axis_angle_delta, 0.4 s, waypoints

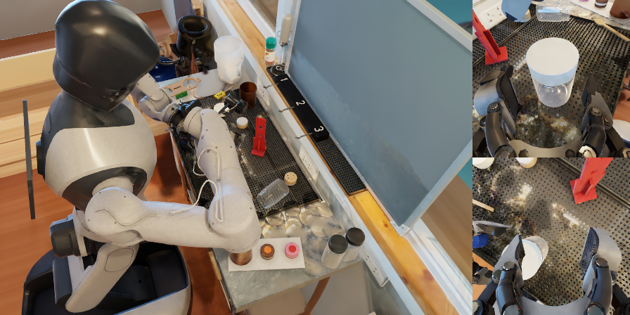R 387 28 146, 46 42 -78, 57 -82 -10, 70. L 312 81 93, 52 -82 -22, -85 -53 -3, 75. Camera 106 -749 1082, 22 58 -78, 93 -36 0

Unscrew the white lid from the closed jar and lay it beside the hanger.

right position: -4.0 2.0 1.3; rotation: -0.61 0.77 -0.20 26.7; gripper: 7.5
left position: -1.6 -0.4 -3.2; rotation: -0.27 -0.16 0.95 24.3; gripper: 7.7
